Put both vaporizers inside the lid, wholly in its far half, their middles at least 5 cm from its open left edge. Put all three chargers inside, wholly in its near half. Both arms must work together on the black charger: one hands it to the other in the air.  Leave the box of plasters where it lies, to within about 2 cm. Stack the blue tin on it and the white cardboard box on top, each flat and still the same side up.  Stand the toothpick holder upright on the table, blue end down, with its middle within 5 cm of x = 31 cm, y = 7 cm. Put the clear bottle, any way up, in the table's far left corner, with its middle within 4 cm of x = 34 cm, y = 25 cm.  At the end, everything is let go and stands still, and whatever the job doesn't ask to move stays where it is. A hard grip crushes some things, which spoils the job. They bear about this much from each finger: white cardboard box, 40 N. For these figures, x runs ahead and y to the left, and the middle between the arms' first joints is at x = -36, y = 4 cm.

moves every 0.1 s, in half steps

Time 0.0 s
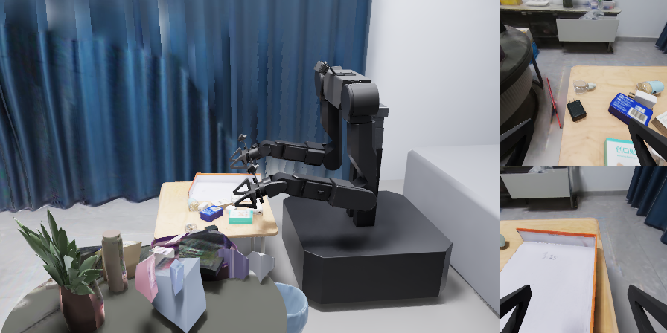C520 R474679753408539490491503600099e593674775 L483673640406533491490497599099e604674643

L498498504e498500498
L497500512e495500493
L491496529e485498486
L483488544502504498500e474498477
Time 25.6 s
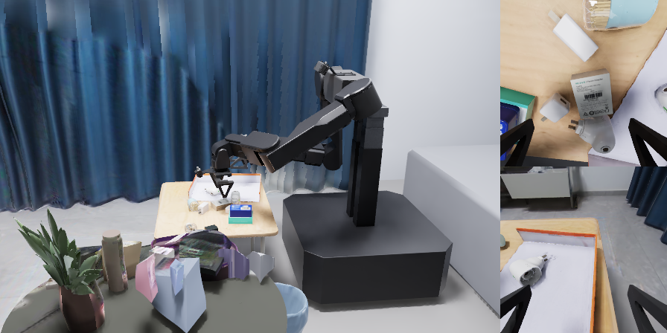C520 R474679753408539490491503600099e593674775 L468686686500600501464499593099e516620636

L478500516498476502500
L491512507500488500500
L498520498498490500500
L500524498498490498500
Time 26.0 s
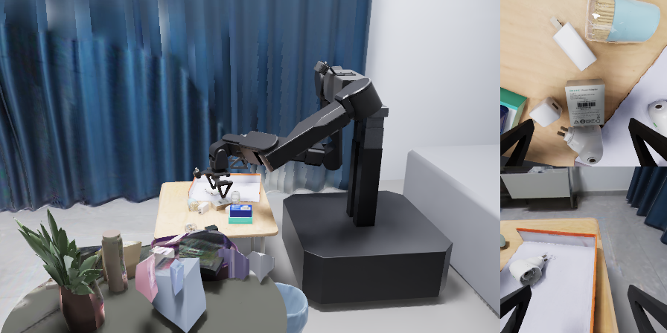C520 R474679753408539490491503600099e593674775 L466689687499600499455500590099e515622641

L499518506500494498500
L497512506500494500500
L496514502500492500500
L500516502502492500500
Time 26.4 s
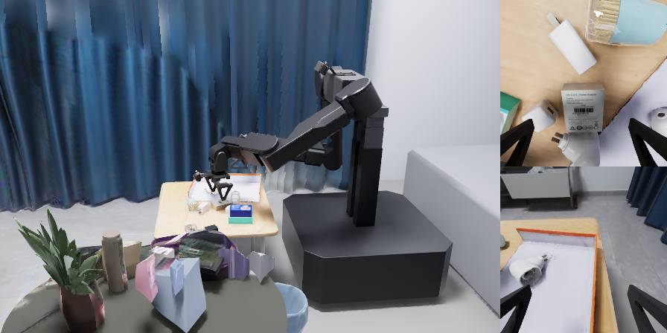C520 R474679753408539490491503600099e593674775 L465692688499600499452501588099e515624643

L500512502
L502506502
hold
L498496504
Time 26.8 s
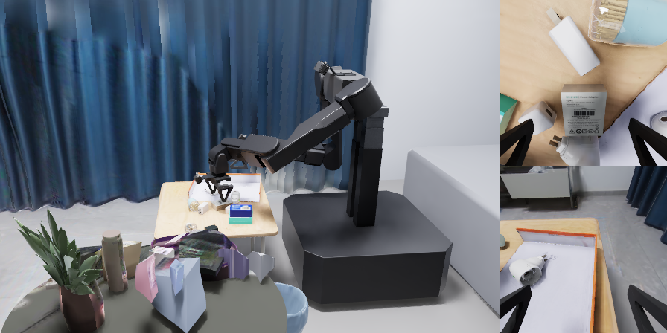C520 R474679753408539490491503600099e593674775 L465693688499600499451500587099e516625644

L498496502
L498498502
hold
hold
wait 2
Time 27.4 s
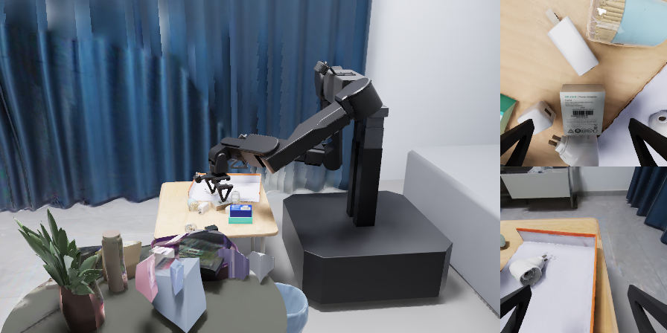C520 R474679753408539490491503600099e593674775 L465693688499600500450500587099e516626644

L500516502498500500474
L502532502498500500474
L508536503500498498485
L508532499
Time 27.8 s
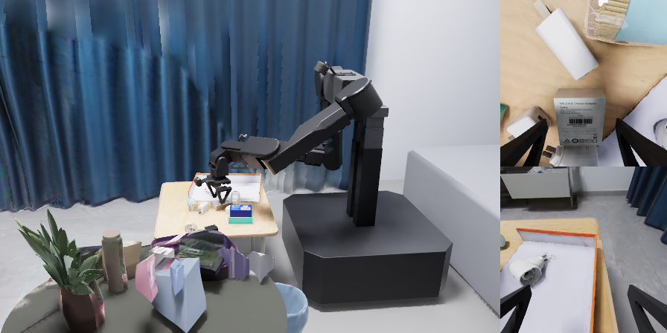C520 R474679753408539490491503600099e593674775 L465698688499600499450500587071e517628646

L500524496
L498518498
L502516500
L502518498
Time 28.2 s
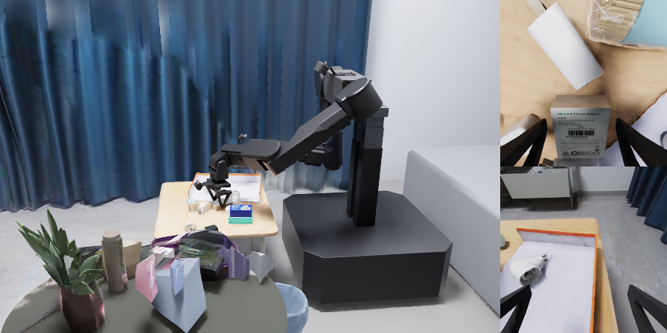C520 R474679753408539490491503600099e593674775 L465701688499600499450500587071e518630647

L502518498
L502518498
L502512498
L502506498
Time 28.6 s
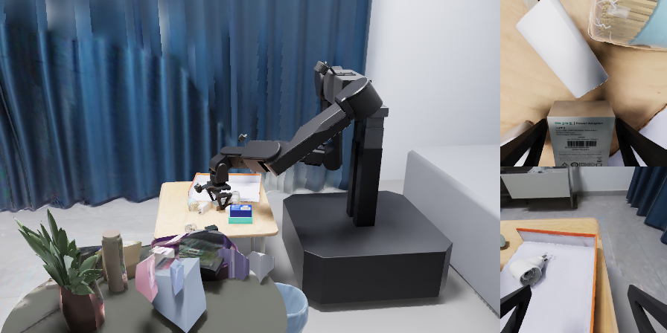C520 R474679753408539490491503600099e593674775 L465704688499600499450500586071e518631648

hold
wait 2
L500500500500500500495
L500500500500500500495
L500500500500500500491
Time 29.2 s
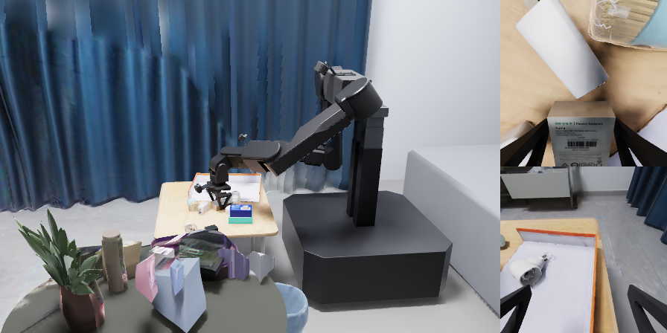C520 R474679753408539490491503600099e593674775 L465704688499600499450500586065e518631648

L500500500500500500491
L500500500500500500491
L500500500500500500491
L500500500500500500491
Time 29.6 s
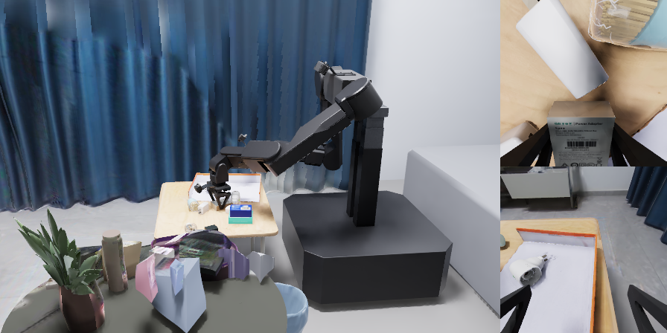C520 R474679753408539490491503600099e593674775 L465704688499600499450500586051e518631648

L500500500500500500491
L500500500500500500491
L500500500500500500491
L500500500500500500495
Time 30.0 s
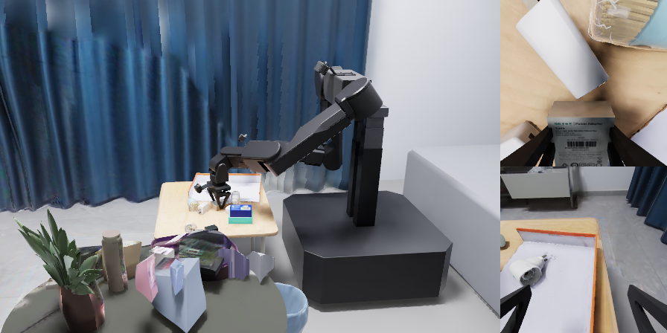C520 R474679753408539490491503600099e593674775 L465704688499600499450500586047e518631648

L500500500500500500495
L500472500500500500495
L500444500500500500506
L492422501502506504500
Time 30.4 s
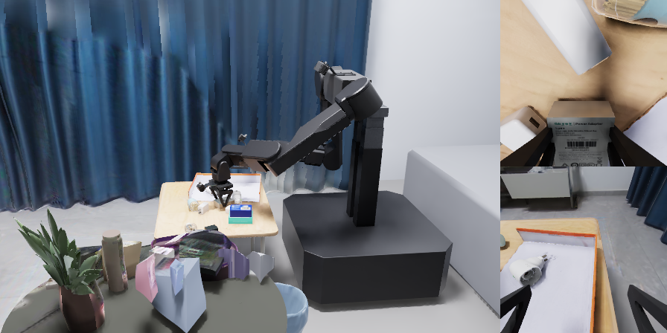C520 R474679753408539490491503600099e593674775 L469700690503600500449501586047e518630647

L479408490499510508500
L485412472499516508500
L502426464499520506500
L520446448500526504500
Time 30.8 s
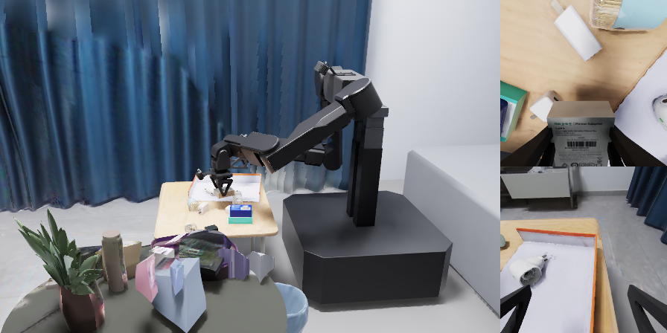C520 R474679753408539490491503600099e593674775 L469688686501600500458501591047e516622638

L526456440499530506500
L531464437499530506500
L535470439500532504500
L537476440498534504500
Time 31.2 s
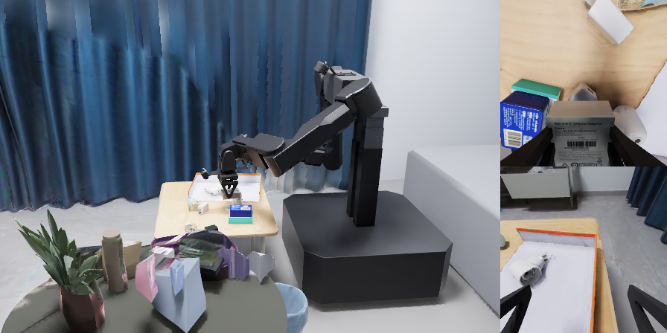C520 R474679753408539490491503600099e593674775 L477685675501600500478500597047e520619622

L537476436498534504500
L528478445500526504500
L523484450500518504500e518462444
L520490460500516504500e515464455
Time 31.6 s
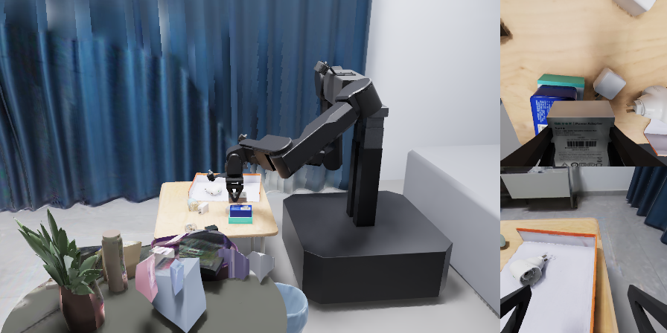C520 R474679753408539490491503600099e593674775 L484686666501600501494499600047e525615611

L519490458496516504500
L512488463498512504500
L505486476498508504500
L499492486
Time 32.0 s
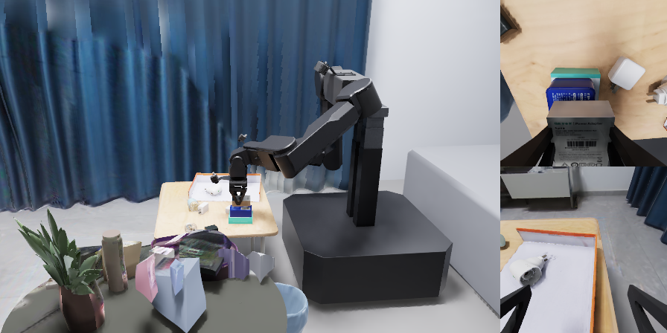C520 R474679753408539490491503600099e593674775 L487686661501600500500500600047e527613606

L497500490
L499504490500504502500
L501508486
L504512482
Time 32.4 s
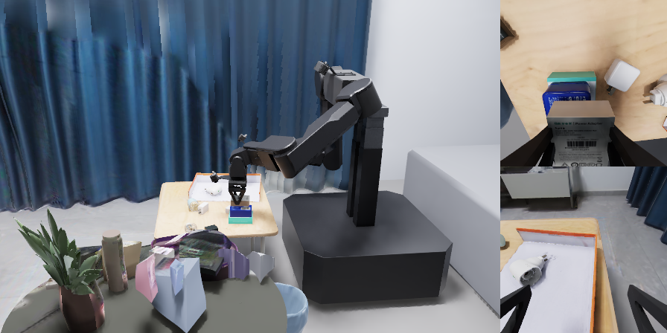C520 R474679753408539490491503600099e593674775 L486687662498600501504499600047e527613606

L506518481
L506518479
L506512481
L502504482
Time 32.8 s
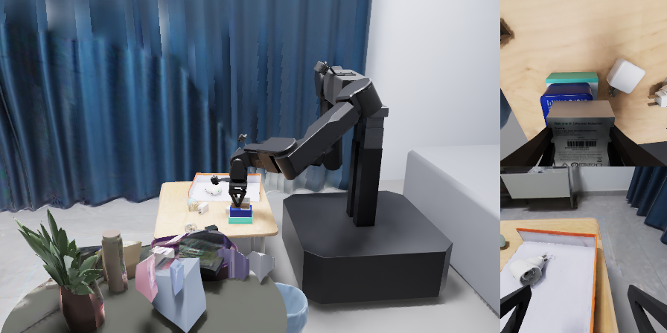C520 R474679753408539490491503600099e593674775 L486689662499600501504499600047e528614606

L502502482
L502502482
L504502482
L501502486
L500500496
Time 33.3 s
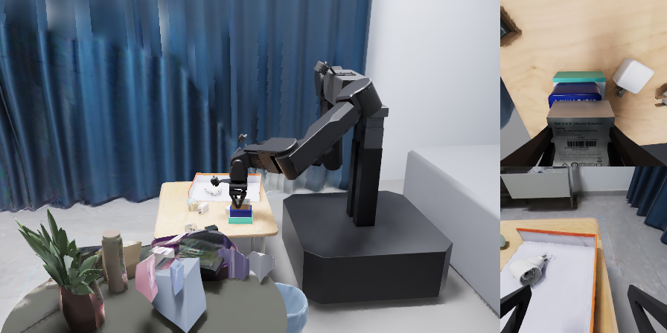C520 R474679753408539490491503600099e593674775 L486689660499600500503500600047e528614605

hold
hold
L500500500500502500533
L500498500500502500533
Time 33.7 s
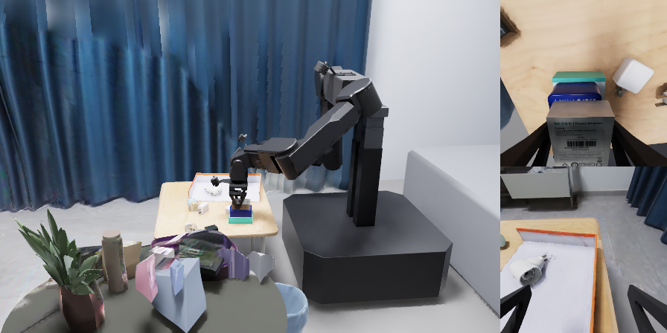C520 R474679753408539490491503600099e593674775 L487689660499600500503500600067e528614605

L500498498500500500522
hold
hold
hold
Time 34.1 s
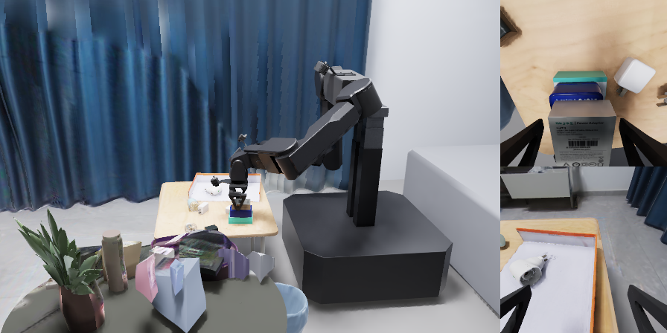C520 R474679753408539490491503600099e593674775 L487689660499600500503500600079e528614605

hold
L498472502
L498444500
L476440495499498512500
L459448492496496520500
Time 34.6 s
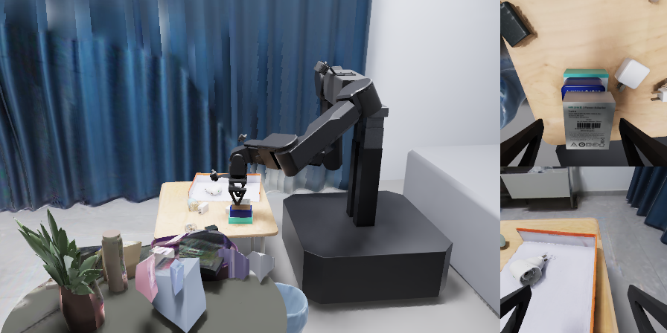C520 R474679753408539490491503600099e593674775 L485683658497600498501502600079e528610604

L449476485493490523500
L436486477493488529500
L430494474494484534500
L429504472494480534500
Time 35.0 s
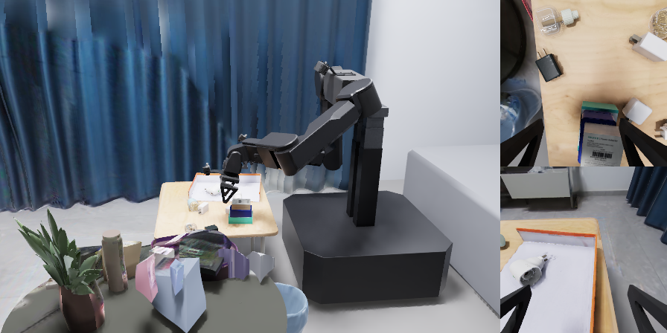C520 R474679753408539490491503600099e593674775 L472679651474596491490507599079e528611603

L440516476497480530500
L448526480497482530500
L445524486499484532500
L441522486501484532500
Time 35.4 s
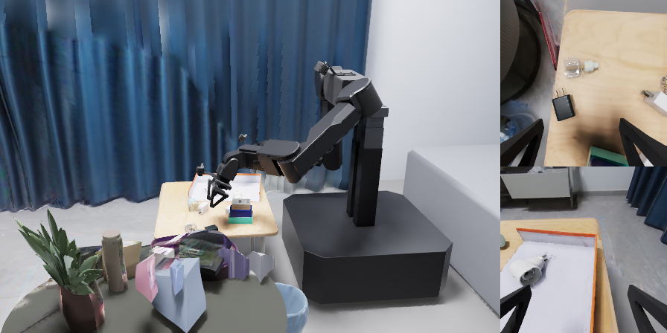C520 R474679753408539490491503600099e593674775 L458680644451585483476506597079e530618605

L443530484501484526500
L451536487502488520500
L461534490502490516500
L476538495501492506500
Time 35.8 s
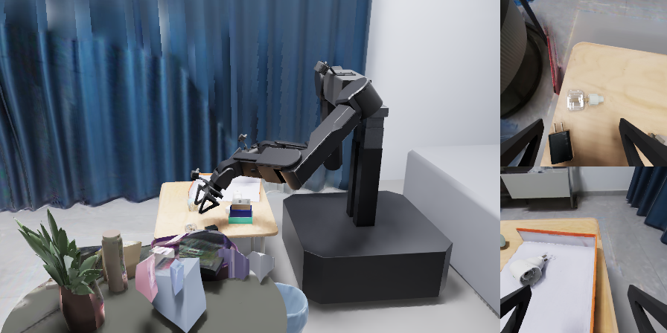C520 R474679753408539490491503600099e593674775 L449684640439577478468502595079e532625608

L486540501
L489536509
L493530507502500500500
L495528508
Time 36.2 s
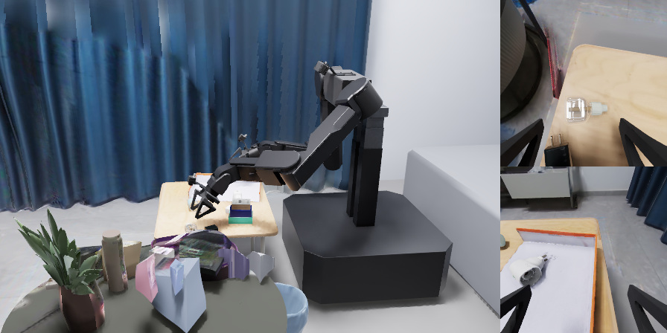C520 R474679753408539490491503600099e593674775 L446688638438575478468502595079e531627610

L499528510
L497526512
L497526514
L497526512504498498500
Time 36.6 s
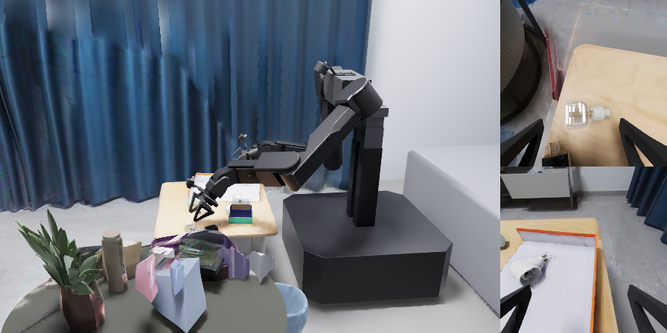C520 R474679753408539490491503600099e593674775 L444691638438575477468502595079e531628612

L503524512
L504518517
L504514519
L504512519
L504512519
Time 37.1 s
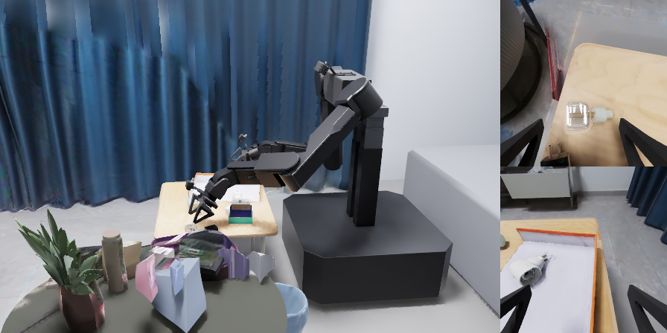C520 R474679753408539490491503600099e593674775 L444692637438575477467502594079e531629612

L504512519
L504510515
L501506506
L500502500
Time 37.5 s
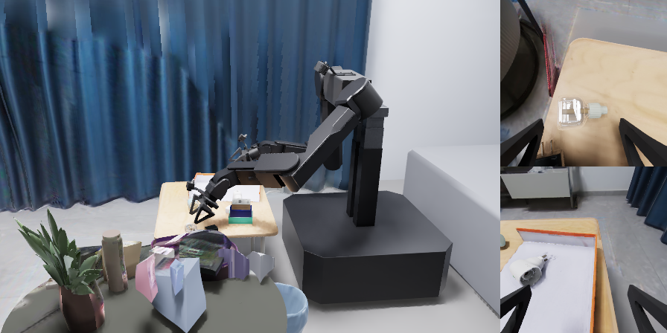C520 R474679753408539490491503600099e593674775 L444693639439576478467501595079e531630613

hold
hold
hold
L500500502500500500518
L500500500500500500518
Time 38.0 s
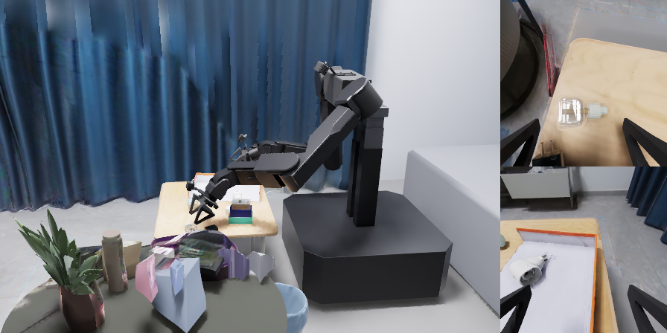C520 R474679753408539490491503600099e593674775 L444693639439576478467501594091e531630613

L500500500500500500511
hold
hold
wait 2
L494510499500496500500
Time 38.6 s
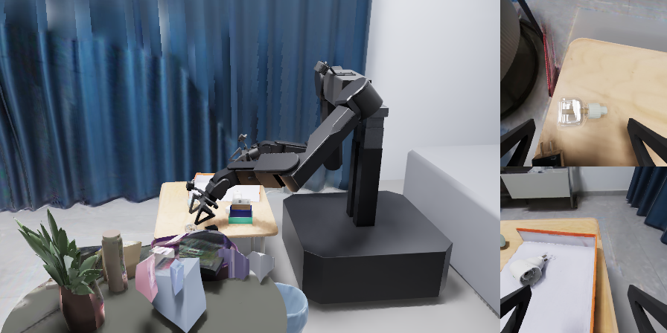C520 R474679753408539490491503600099e593674775 L444693639439576478467501594096e531630614

L490520499500492500500
L488530499
L490532497
L493526487
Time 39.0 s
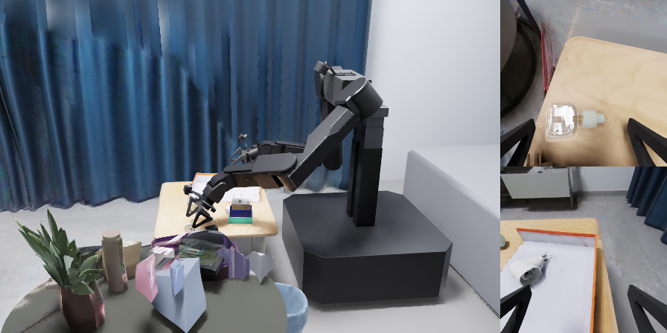C520 R474679753408539490491503600099e593674775 L441698640439576477465500594096e529632618

L496520485
L495518491
L494518495
L496518496
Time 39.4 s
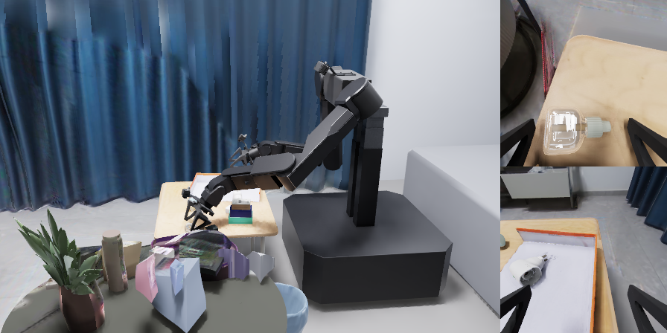C520 R474679753408539490491503600099e593674775 L440701639439576477465500593096e529632620

L497516494
L499514494
L500508496
L500504500
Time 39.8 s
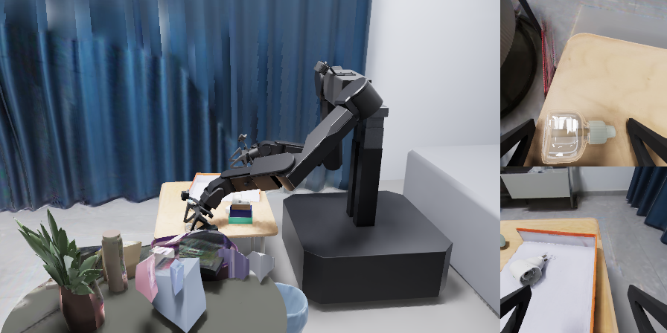C520 R474679753408539490491503600099e593674775 L439702638440576476464501593096e528633621

hold
hold
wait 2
L500500500500500500494
L500500500500500500494
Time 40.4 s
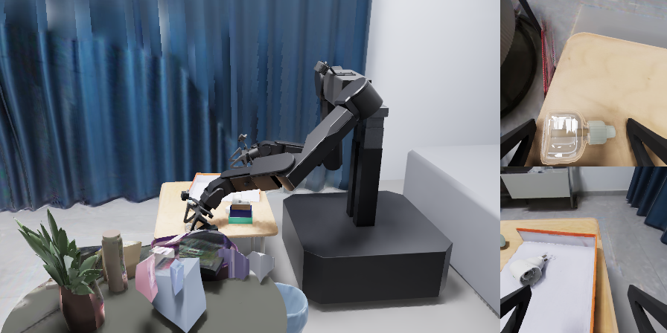C520 R474679753408539490491503600099e593674775 L439702638440576476464501593092e528633621

L500500500500500500488
L500500500500500500488
L500500500500500500488
L500500500500500500488
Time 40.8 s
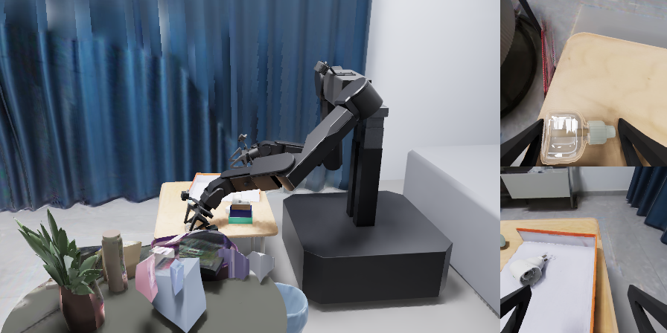C520 R474679753408539490491503600099e593674775 L439702638440576476464501593073e528633621

L500500500500500500488
L500500500500500500488
L500500500500500500488
L500500500500500500488
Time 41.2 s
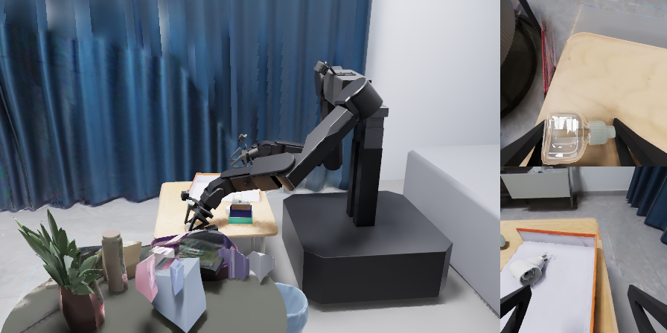C520 R474679753408539490491503600099e593674775 L439702638440576476464501593065e528633621

L500500500500500500494
L500500500500500500494
L494482501500504500494
L488464501500510500504
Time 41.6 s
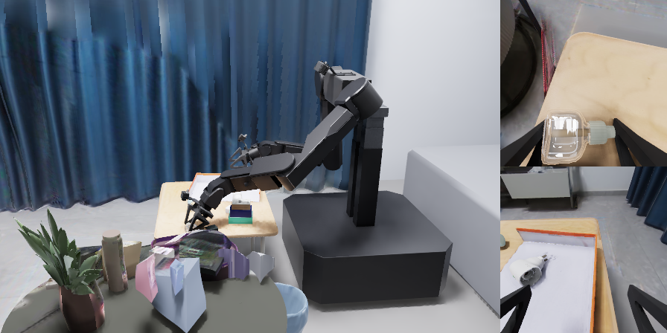C520 R474679753408539490491503600099e593674775 L439702639440577478465500594065e528632621

L464464500500524500500
L440466496498536504500
L449466470494518503500
L454476461492512503500
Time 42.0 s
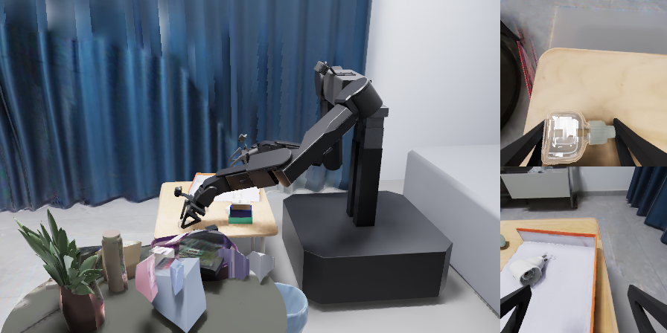C520 R474679753408539490491503600099e593674775 L433700642438578492485498599065e525628621

L458488483496520504500
L458488477494516503500
L461480484493512505500
L469482487493506505500
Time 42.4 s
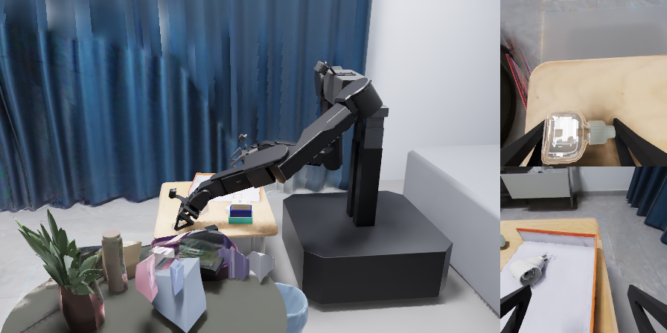C520 R474679753408539490491503600099e593674775 L428701641437577498496499600065e523625624

L477492490496504504500
L481496490496504504500
L481494490496502504500
L485500488496502502500
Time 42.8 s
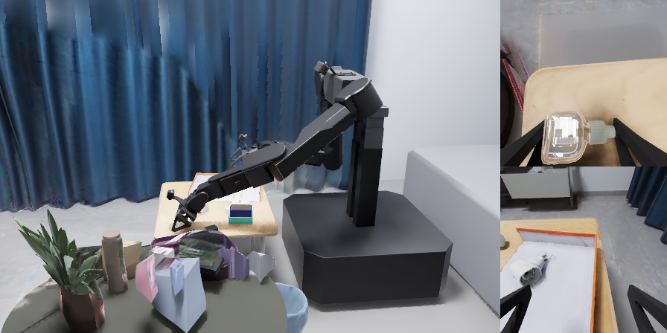C520 R474679753408539490491503600099e593674775 L426703641435576500498498600065e521625627

L487504491496504502500
L493504489
L495498487
L499498490
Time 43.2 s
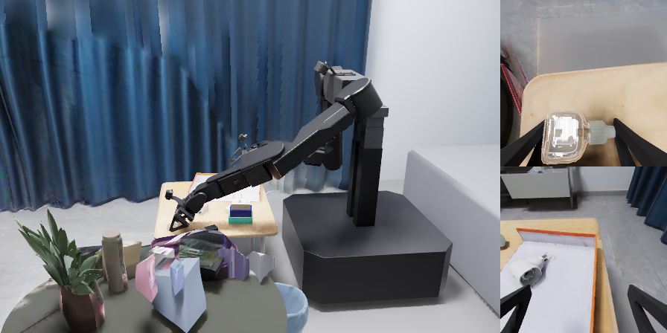C520 R474679753408539490491503600099e593674775 L424703641435576501500498600065e520624629

L499498490
L499498490
L499498490
L499498490
L499498490
